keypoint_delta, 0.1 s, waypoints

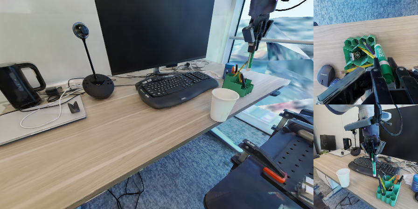R 384 96 550, 15 99 3, -88 15 -44, 18. Camera 326, -2 54 84, 100 3 0

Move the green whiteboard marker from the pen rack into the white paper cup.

R462493457485503490517498505
